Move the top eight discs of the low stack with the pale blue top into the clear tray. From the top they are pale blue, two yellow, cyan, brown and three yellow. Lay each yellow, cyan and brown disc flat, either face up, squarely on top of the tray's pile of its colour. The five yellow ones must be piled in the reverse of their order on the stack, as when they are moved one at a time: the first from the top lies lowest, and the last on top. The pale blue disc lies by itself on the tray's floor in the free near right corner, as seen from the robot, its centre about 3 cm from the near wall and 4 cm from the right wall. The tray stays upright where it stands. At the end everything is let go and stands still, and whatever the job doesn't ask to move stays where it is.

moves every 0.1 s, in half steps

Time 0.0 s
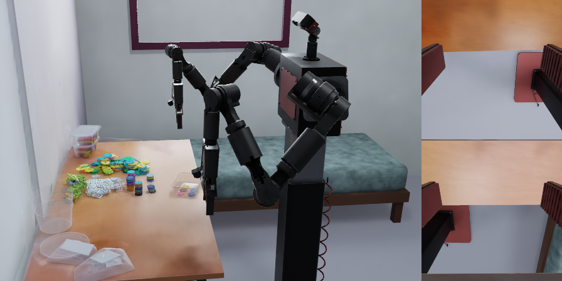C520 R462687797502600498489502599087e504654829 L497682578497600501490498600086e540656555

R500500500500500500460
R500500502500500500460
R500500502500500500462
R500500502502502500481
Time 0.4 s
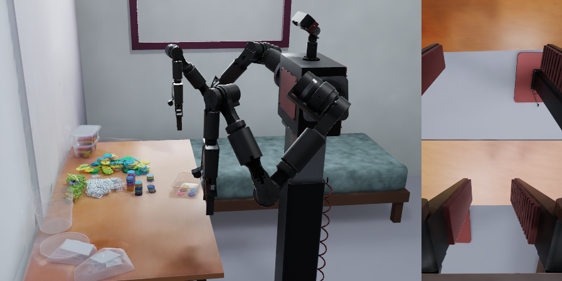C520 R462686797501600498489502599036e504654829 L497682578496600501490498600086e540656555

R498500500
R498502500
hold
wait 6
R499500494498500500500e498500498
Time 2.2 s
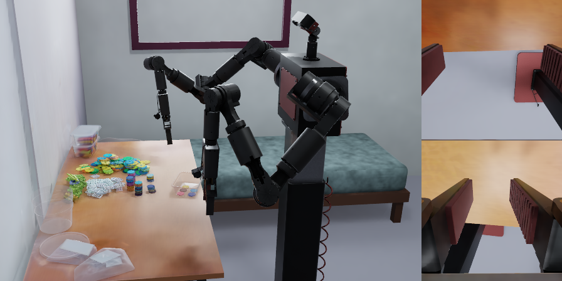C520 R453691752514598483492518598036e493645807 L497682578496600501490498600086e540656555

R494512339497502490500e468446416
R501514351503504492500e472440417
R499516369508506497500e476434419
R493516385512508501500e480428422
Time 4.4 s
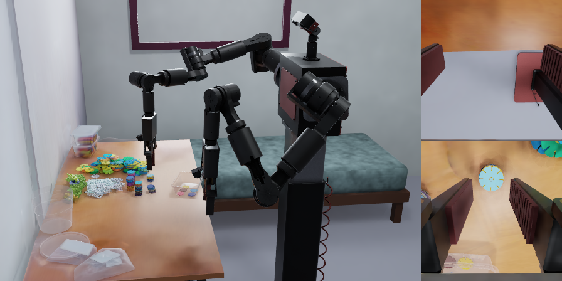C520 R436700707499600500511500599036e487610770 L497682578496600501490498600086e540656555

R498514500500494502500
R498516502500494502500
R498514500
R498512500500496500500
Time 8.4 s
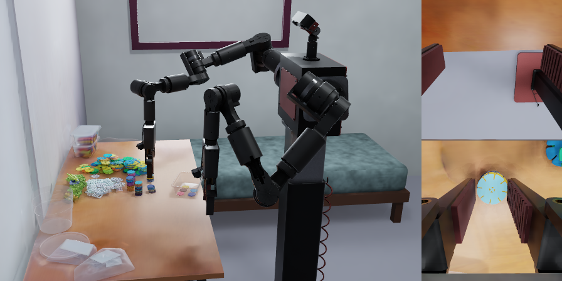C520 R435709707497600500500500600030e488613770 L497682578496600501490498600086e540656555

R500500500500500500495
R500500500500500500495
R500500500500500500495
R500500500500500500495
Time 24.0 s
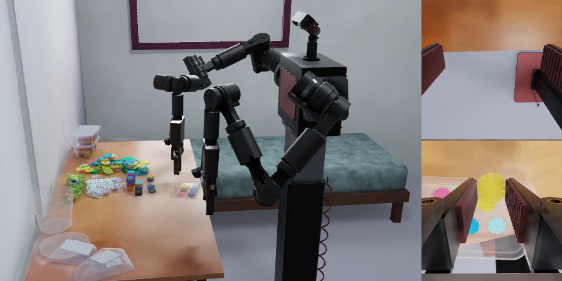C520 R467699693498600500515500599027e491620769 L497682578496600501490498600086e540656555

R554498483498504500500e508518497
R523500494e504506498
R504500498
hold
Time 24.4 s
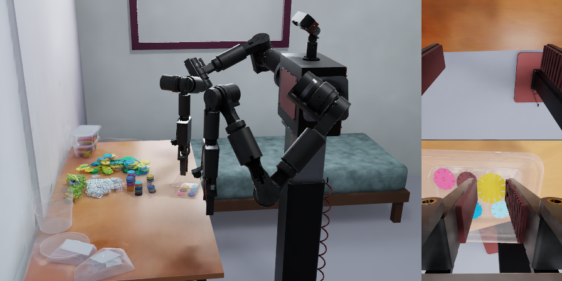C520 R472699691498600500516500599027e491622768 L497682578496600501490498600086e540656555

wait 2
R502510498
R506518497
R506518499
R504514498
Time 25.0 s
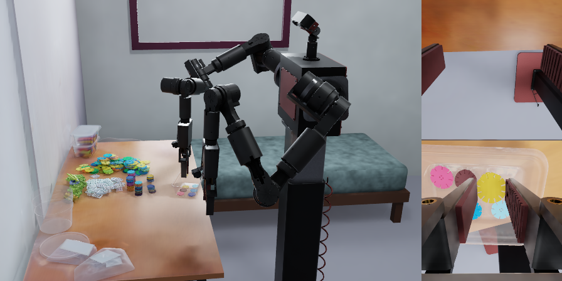C520 R473702691498600500516500599027e492623768 L497682578496600501490498600086e540656555

R502512498
R502514498
R502514500
R502514500
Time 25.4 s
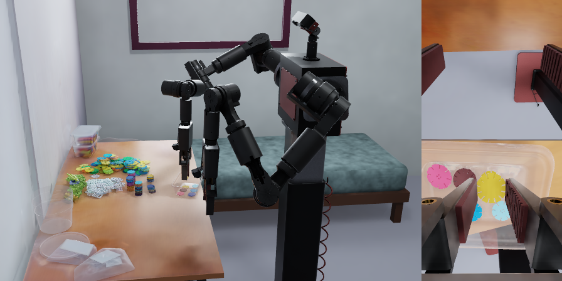C520 R474704691498600500516501599027e492624768 L497682578496600501490498600086e540656555

R500512500
R500510500
R502508500
R502508500
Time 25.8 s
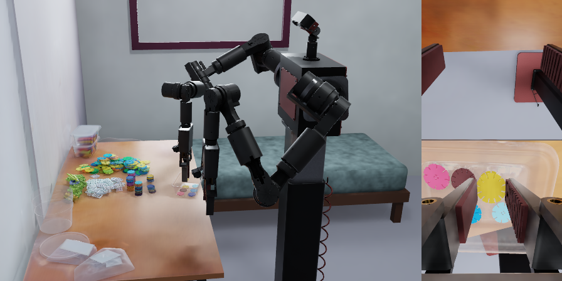C520 R474706691498600500516500599027e493625768 L497682578496600501490498600086e540656555

R500508500
R500508500
R500506500
R500506500
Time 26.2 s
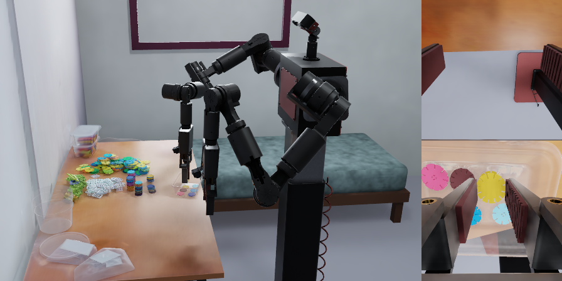C520 R474708691498600500516501599027e493626769 L497682578496600501490498600086e540656555

R500506500
R500506500
R500504500
R500504500
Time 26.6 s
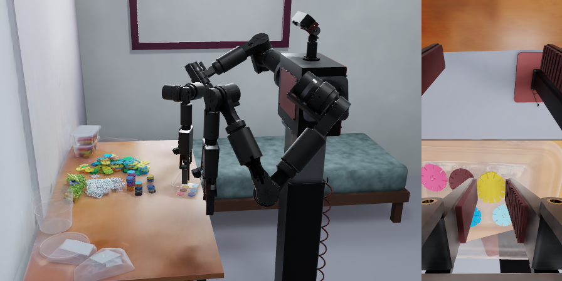C520 R474709691498600500517501599027e493626769 L497682578496600501490498600086e540656555

R500506500
R500506500
R500504500
R500504500
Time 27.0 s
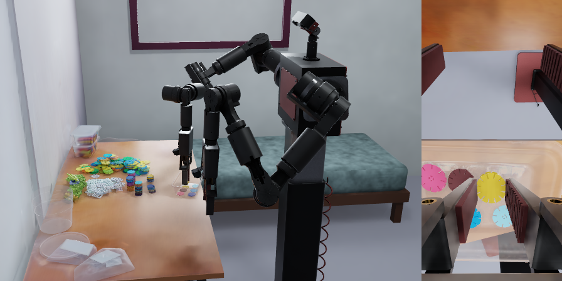C520 R474709691498600500517500599027e493626769 L497682578496600501490498600086e540656555

R500506500
R500504500
hold
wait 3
R500506500
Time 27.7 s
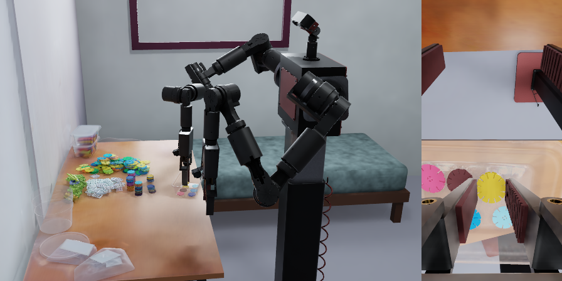C520 R474710691498600500517501599027e494627769 L497682578496600501490498600086e540656555

R500512500
R500514500
R500512500
R500508500
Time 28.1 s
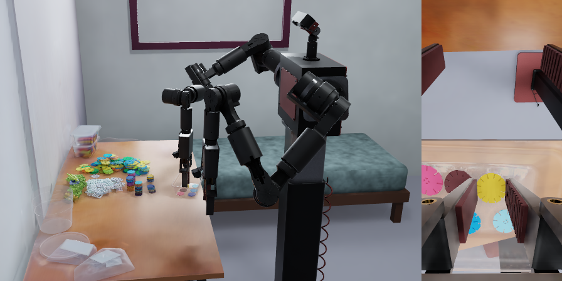C520 R474713691498600500517501599027e494628769 L497682578496600501490498600086e540656555

R502506500
hold
hold
R500500500500500500514
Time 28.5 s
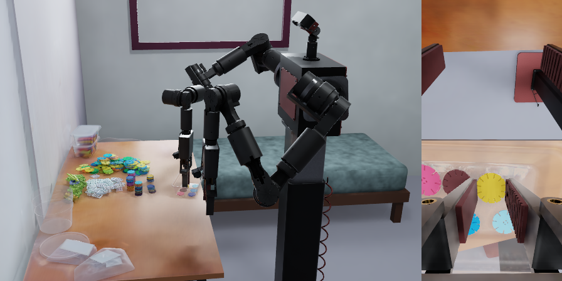C520 R474713691498600500517500599029e494628769 L497682578496600501490498600086e540656555

R500500500500500500511
R500500500500500500508
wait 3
R498490500
R500482500
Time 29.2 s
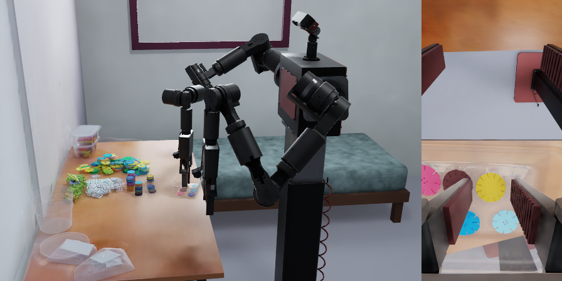C520 R474713691498600500516500599038e494628768 L497682578496600501490498600086e540656555

R500476500
R498472500
R498470500
R498470502
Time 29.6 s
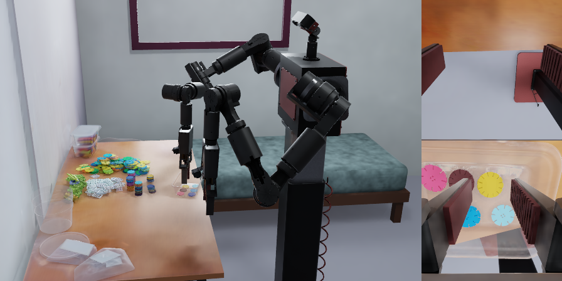C520 R474707691497600500516500599038e493625768 L497682578496600501490498600086e540656555

R498470502
R498474500
R496474500
R492474501
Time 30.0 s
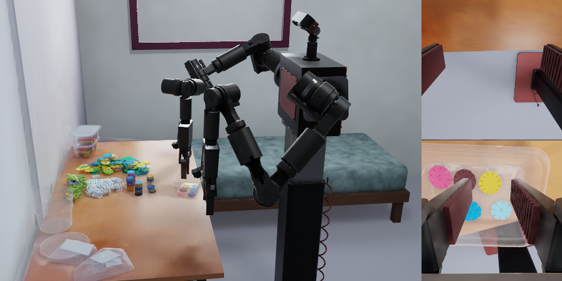C520 R473702691497600500516500599038e492623768 L497682578496600501490498600086e540656555

R490472503
R492472503
R492470503
R492472503
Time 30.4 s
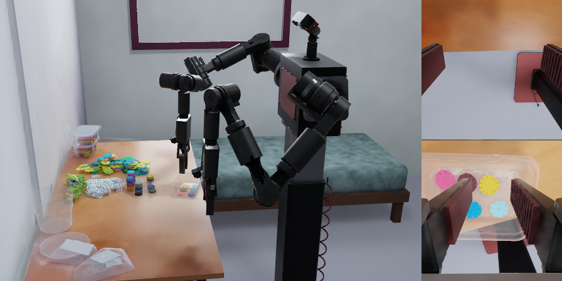C520 R471696692497600500517500599038e491620768 L497682578496600501490498600086e540656555

R496484502
R498496502
hold
hold
R492502501e500498500
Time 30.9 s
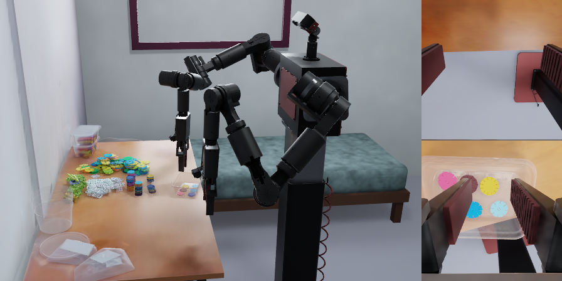C520 R471695692497600500516500599038e490619768 L497682578496600501490498600086e540656555

R469508505500496500500e498494502
R440516514500492500500e494488503
R417522524500492500500e491484505
R400526534500490500500e491480505
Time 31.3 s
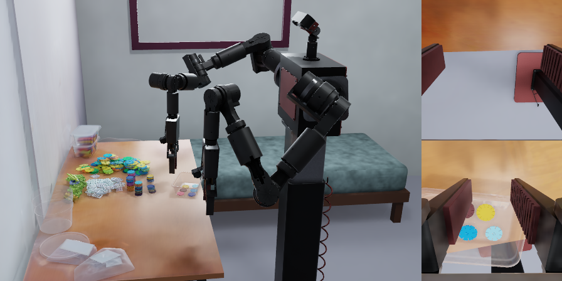C520 R458699695498600500508500600038e489617769 L497682578496600501490498600086e540656555

R397528544500490500500e491478505
R400528550500492500500e491480505
R412526554500492500500e493482505
R433518546500494500500e493484505
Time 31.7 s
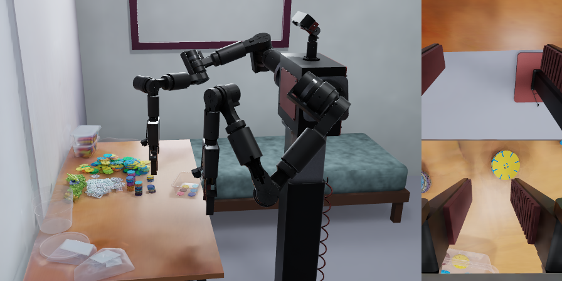C520 R439704705498600500499500600038e488613770 L497682578496600501490498600086e540656555

R461510530e496490502
R485504513e498496502
R496500504
hold
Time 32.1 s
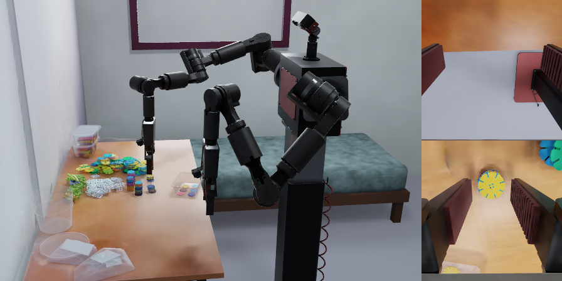C520 R435705708498600499499501600038e487612771 L497682578496600501490498600086e540656555

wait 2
R500504500
R500508500
R500508500
R500508500
R500508500
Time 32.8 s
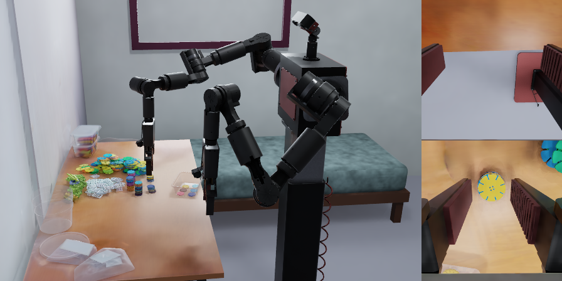C520 R435706708498600499500501600038e488612770 L497682578496600501490498600086e540656555

R502508500
R502506500
R500504500
R500504500
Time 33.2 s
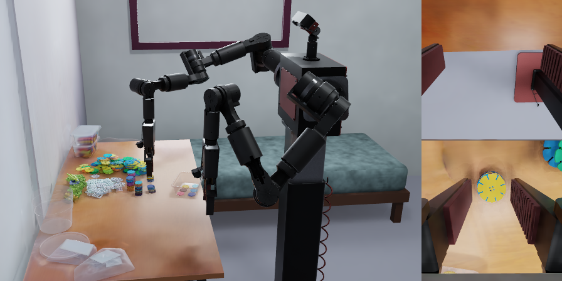C520 R435707708498600499500501600038e488613770 L497682578496600501490498600086e540656555

R500506500
R500506500
R500504500
R500504500
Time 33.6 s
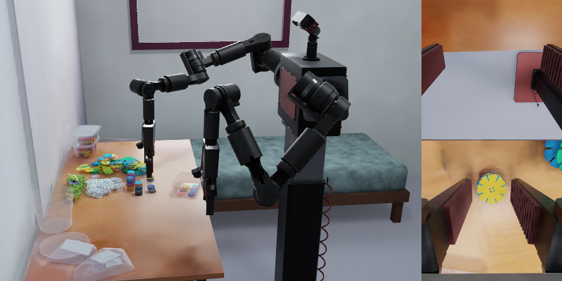C520 R435708708498600499500501600038e488613770 L497682578496600501490498600086e540656555

R500506500
R500506500
R500506502
R500504500
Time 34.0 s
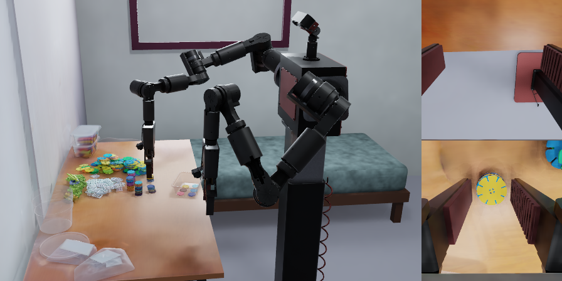C520 R435709708498600499500501600038e488613770 L497682578496600501490498600086e540656555

hold
hold
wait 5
R500500500500500500495
R500500500500500500495
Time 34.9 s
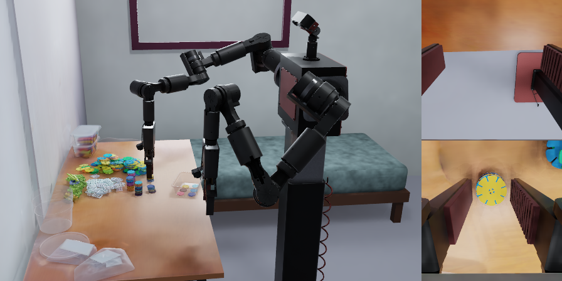C520 R435710708498600499500501600035e488613770 L497682578496600501490498600086e540656555

R500500500500500500495
R500500500500500500495
R500500500500500500495
R500500500500500500495
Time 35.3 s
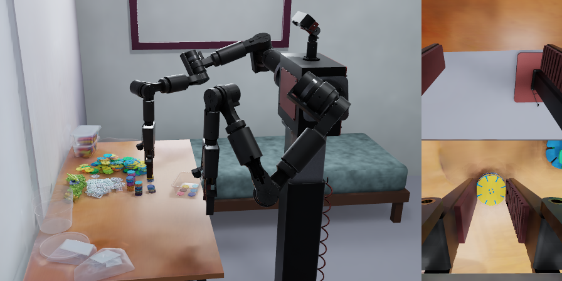C520 R435710708498600499500501600028e488613770 L497682578496600501490498600086e540656555

R500500500500500500495
R500500500500500500495
R500500500500500500495
R500500500500500500509
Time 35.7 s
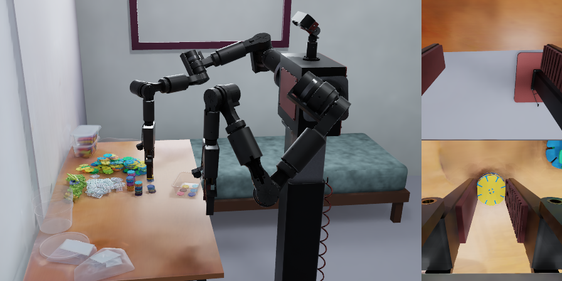C520 R435710708498600499500501600027e488613770 L497682578496600501490498600086e540656555

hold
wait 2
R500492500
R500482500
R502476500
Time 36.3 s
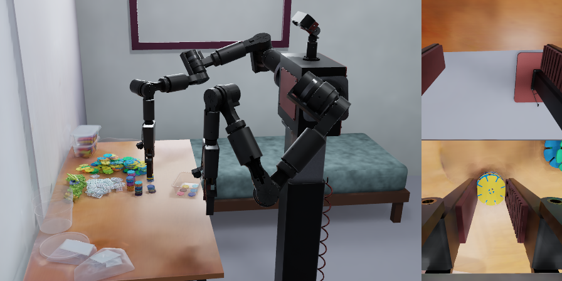C520 R435708708498600500499500600027e488613770 L497682578496600501490498600086e540656555

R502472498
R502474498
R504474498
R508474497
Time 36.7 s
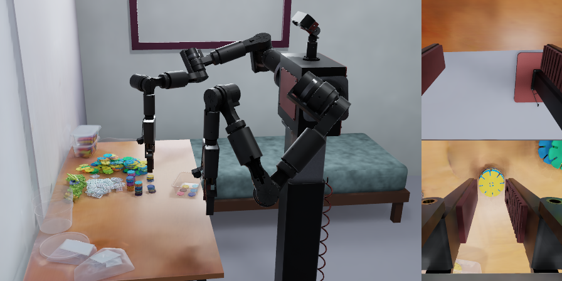C520 R436702707498600500499500600027e487611771 L497682578496600501490498600086e540656555

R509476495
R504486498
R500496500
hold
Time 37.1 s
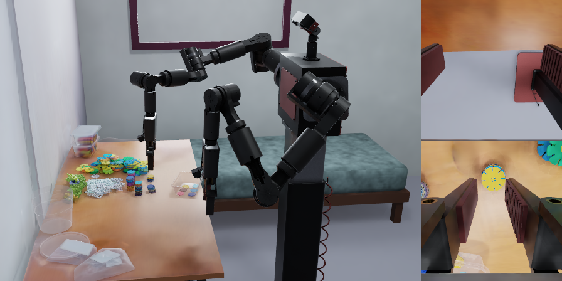C520 R437700707497600499499501600027e487611772 L497682578496600501490498600086e540656555

hold
hold
R498508502500500500514
R496516502500500500511
R496516504500500500508
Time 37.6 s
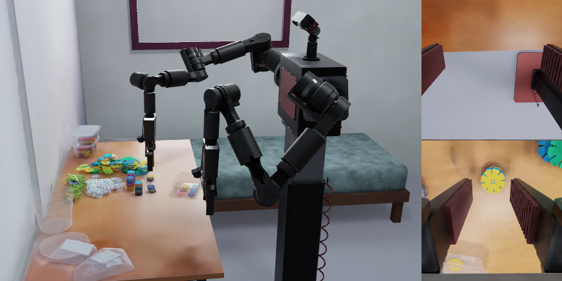C520 R436701707498600499499501600037e487611771 L497682578496600501490498600086e540656555

R498514504
R498514502
R498514502
R500512500
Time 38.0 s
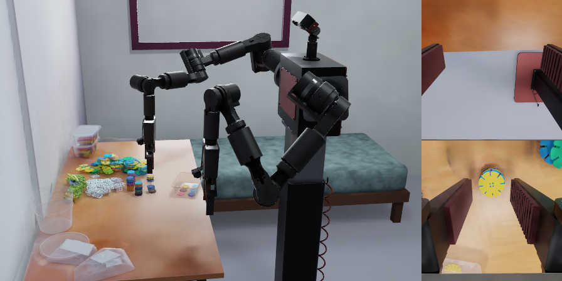C520 R436704707498600499499501600037e487612771 L497682578496600501490498600086e540656555

R500510500
R498510500
R498508502
R500508502
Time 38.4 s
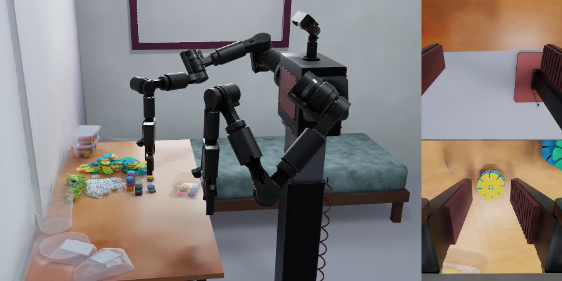C520 R435706708498600499499501600037e487613771 L497682578496600501490498600086e540656555

R500508500
R500506500
R500504500
R500504500
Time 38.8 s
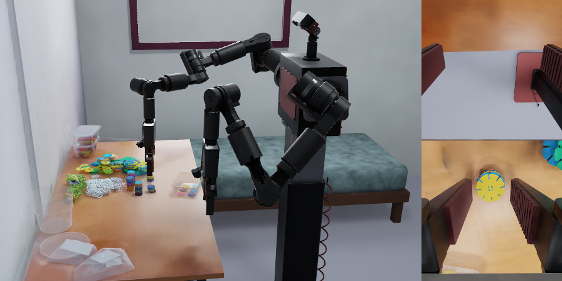C520 R435707708498600499499501600037e488613771 L497682578496600501490498600086e540656555

R500504500
R500506500
R500506500
R500506500
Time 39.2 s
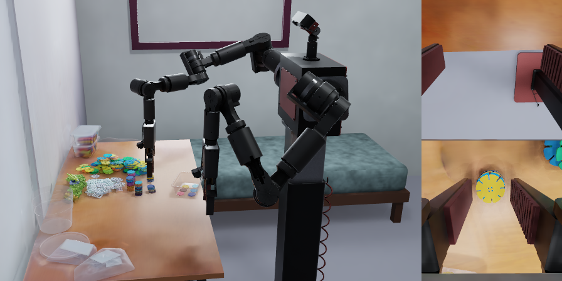C520 R435708708498600499499501600037e488614771 L497682578496600501490498600086e540656555

R500504500
R502504500
R500506500
R500506500
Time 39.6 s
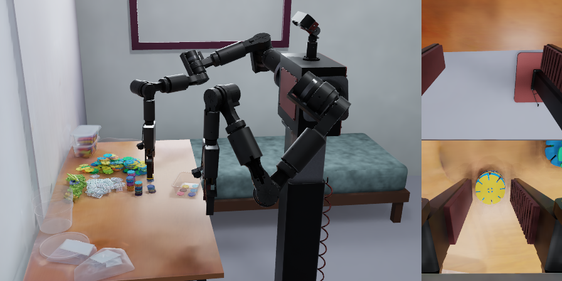C520 R435709708498600499499501600037e488614771 L497682578496600501490498600086e540656555

R500504498
hold
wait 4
R500492500
R500486500
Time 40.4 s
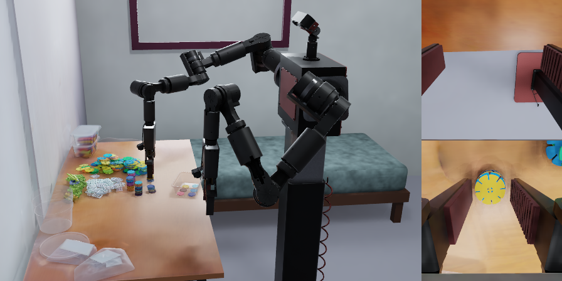C520 R435709708498600500499500600037e488614770 L497682578496600501490498600086e540656555

R500492500
R500500500
R500504500
R500504500
R500506500
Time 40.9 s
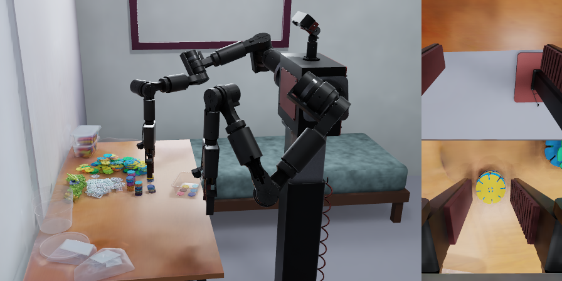C520 R435709708497600499499501600037e488614770 L497682578496600501490498600086e540656555

R500506500
R500504500
hold
hold
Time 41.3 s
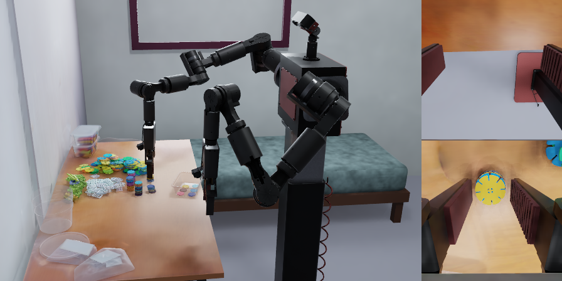C520 R435710708498600499499501600037e488614770 L497682578496600501490498600086e540656555

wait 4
R500500500500500500495
R500500500500500500495
R500500500500500500495
R500500500500500500495
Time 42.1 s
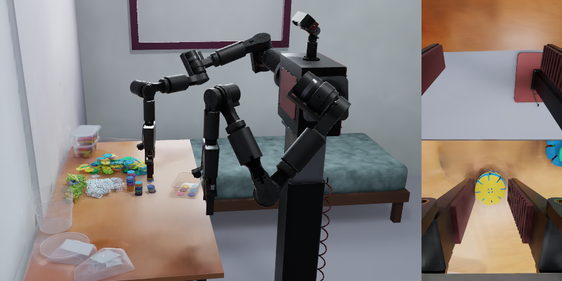C520 R435710708498600499499501600032e488614770 L497682578496600501490498600086e540656555

R500500500500500500495
R500500500500500500495
R500500500500500500495
R500500500500500500495
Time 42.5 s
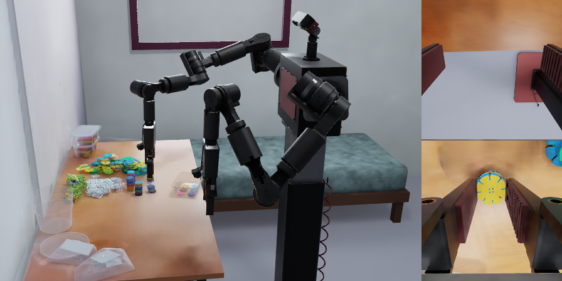C520 R435710708498600499499501600027e488614770 L497682578496600501490498600086e540656555

R500500500500500500495
R500500500500500500509
hold
hold
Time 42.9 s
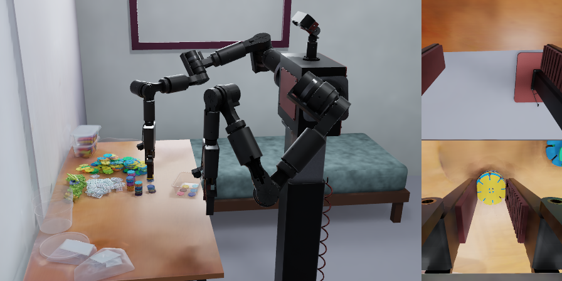C520 R435710708498600499499501600027e488614770 L497682578496600501490498600086e540656555

hold
R500492500
R500482500
R502476500
R502472498
R502476498
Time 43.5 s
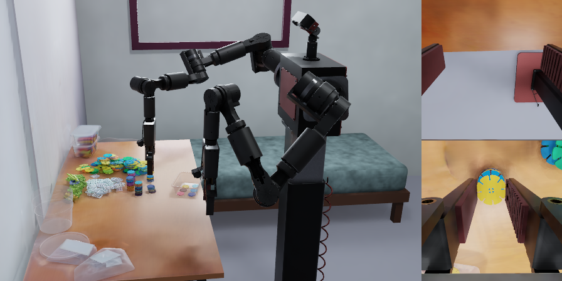C520 R436705707498600500499500600027e487612771 L497682578496600501490498600086e540656555

R504476498
R508474497
R508476497
R504486498
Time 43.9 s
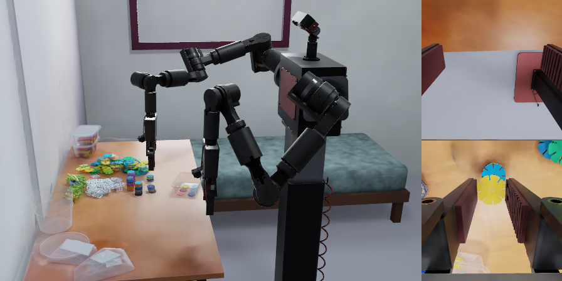C520 R437700707497600499499501600027e487611772 L497682578496600501490498600086e540656555

hold
hold
hold
R509500495e502502498
R532502479502506500500e505510494
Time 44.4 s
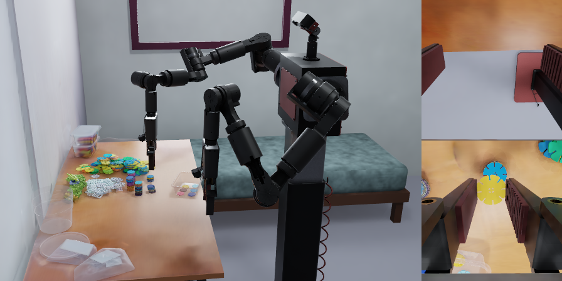C520 R437700706497600499500501600027e487611772 L497682578496600501490498600086e540656555

R562504464502510500500e509520491
R589502451500510500500e511530491
R604502448500510500500e513534491
R611500453500510500500e515534487
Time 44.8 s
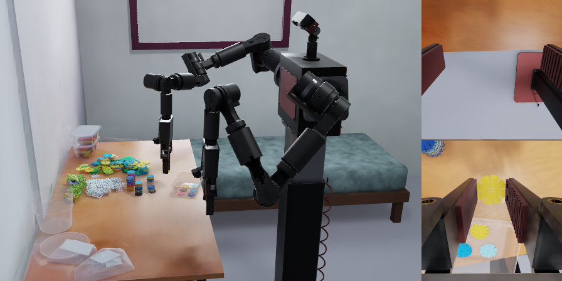C520 R457700696497600500512500599027e489617770 L497682578496600501490498600086e540656555

R604500462500510500500e515532489
R583498472500508500500e513524491
R552498485e509516495
R523500494e504508500
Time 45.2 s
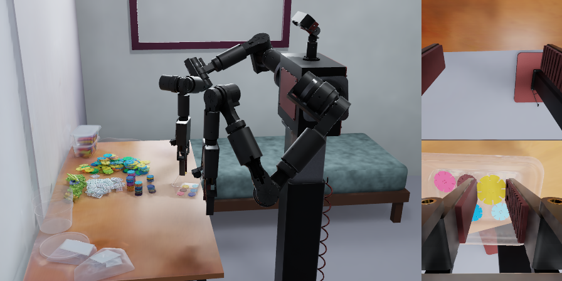C520 R472699691498600500516500599027e491621768 L497682578496600501490498600086e540656555

R504502498
hold
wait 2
R504512498
R506522497
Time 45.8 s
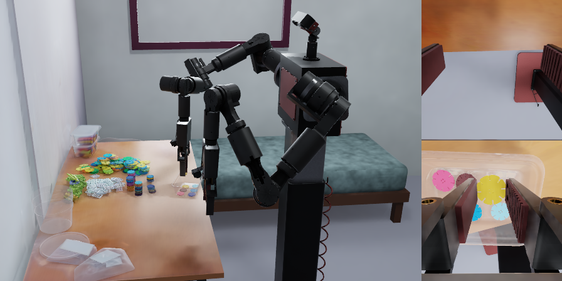C520 R472701691497600500516500599027e492622768 L497682578496600501490498600086e540656555

R508528497
R506520499
R504520498
R504526498
